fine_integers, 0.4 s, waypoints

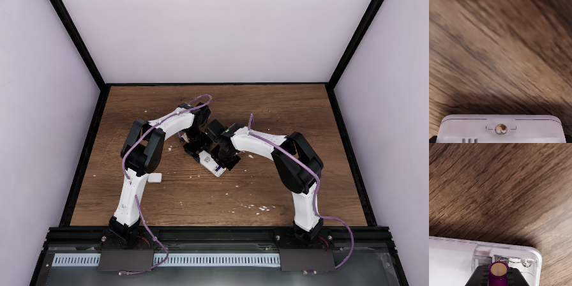R 282 -25 34, 8 13 -99, -67 -73 -15, 9. L 331 55 18, -21 -22 -95, 74 -67 -1, 53. Camera -177 -1 946, 52 1 -85, 0 -100 -1
28241,-2466,3386,-27863,10818,-379,901,33092,5511,1751,27395,12151,-4228,5319

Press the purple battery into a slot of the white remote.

27972,-2550,2605,-28009,10844,-312,0,33114,5500,1790,27534,12188,-4187,1208
